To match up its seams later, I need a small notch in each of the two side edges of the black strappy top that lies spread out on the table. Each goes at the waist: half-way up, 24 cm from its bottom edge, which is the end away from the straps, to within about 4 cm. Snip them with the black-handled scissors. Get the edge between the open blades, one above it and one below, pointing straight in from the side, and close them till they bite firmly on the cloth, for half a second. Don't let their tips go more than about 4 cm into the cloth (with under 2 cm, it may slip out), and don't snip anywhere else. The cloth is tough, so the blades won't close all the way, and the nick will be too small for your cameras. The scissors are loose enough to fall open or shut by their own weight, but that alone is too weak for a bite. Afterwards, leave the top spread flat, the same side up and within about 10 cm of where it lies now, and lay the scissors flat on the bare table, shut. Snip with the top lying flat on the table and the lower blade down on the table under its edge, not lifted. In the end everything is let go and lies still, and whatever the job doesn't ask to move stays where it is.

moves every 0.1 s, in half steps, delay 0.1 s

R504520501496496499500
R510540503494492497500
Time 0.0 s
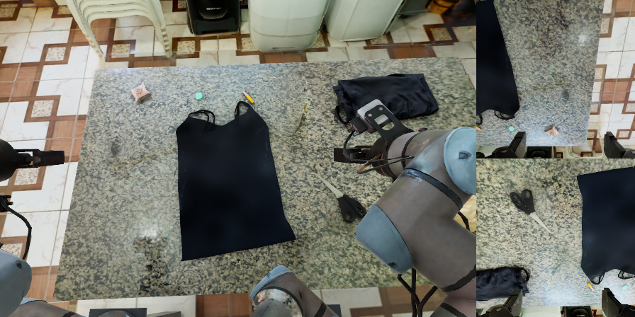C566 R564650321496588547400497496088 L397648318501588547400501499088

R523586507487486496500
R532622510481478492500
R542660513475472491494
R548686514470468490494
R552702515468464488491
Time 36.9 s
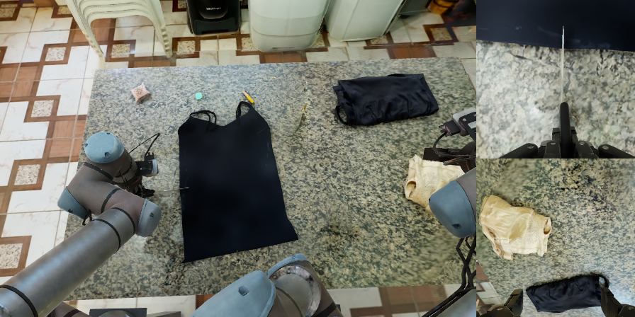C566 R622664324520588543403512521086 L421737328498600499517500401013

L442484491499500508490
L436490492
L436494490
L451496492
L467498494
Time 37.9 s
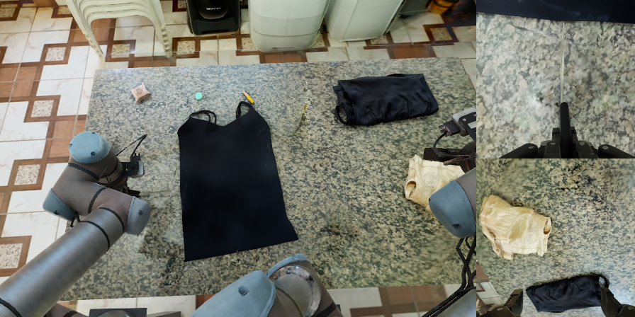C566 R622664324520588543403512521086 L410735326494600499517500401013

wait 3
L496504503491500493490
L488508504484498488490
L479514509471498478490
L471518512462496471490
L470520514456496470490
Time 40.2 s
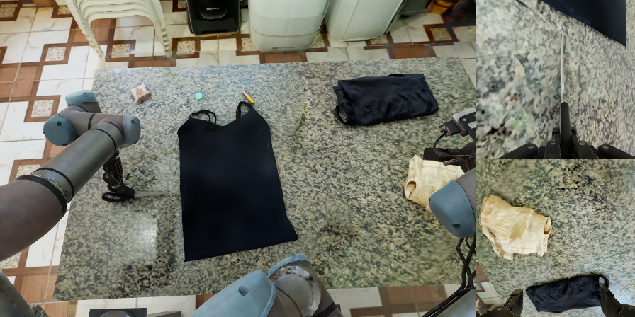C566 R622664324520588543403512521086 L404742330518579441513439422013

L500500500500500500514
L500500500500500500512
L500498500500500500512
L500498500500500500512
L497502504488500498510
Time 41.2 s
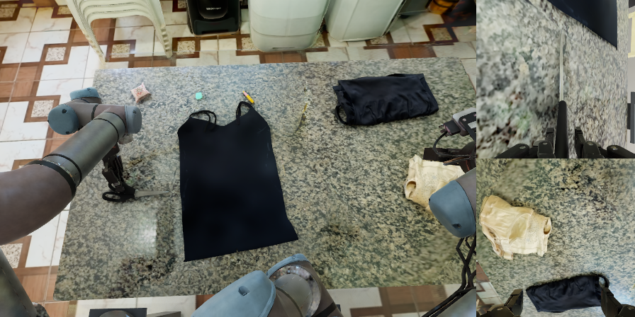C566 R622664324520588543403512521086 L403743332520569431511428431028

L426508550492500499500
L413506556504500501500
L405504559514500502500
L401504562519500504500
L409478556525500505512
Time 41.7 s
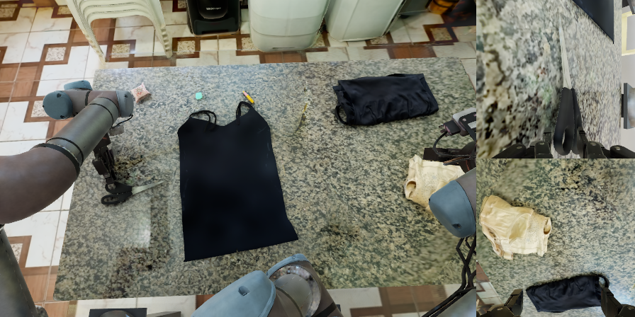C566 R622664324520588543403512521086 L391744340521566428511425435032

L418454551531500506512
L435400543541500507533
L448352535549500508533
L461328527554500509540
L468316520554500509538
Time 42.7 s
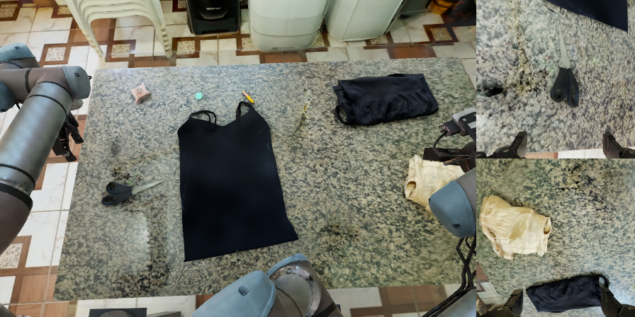C566 R622664324520588543403512521086 L377711350516590460515457411088

L498488500
L498494500
hold
hold
hold
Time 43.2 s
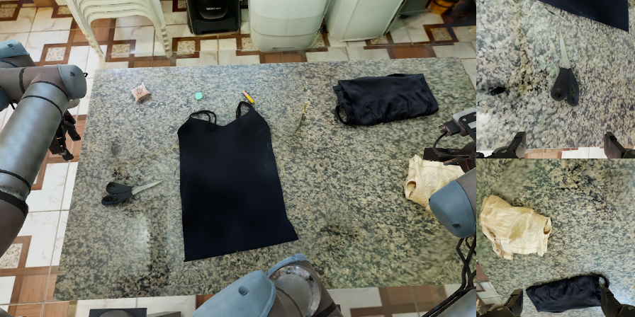C566 R622664324520588543403512521086 L377710350515591461515459410088

hold
hold
hold
hold
hold
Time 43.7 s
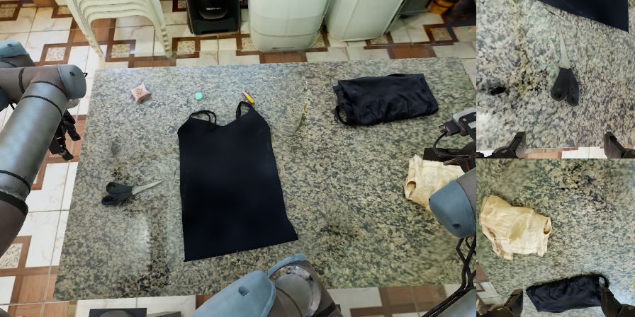C566 R622664324520588543403512521086 L377710350515591461515459410088

hold
hold
hold
hold
hold
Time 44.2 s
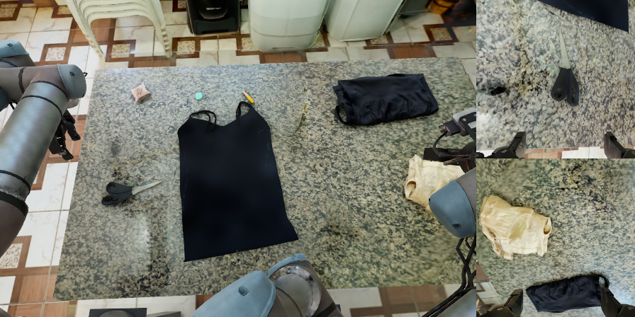C566 R622664324520588543403512521086 L377710350515591461515459410088

done
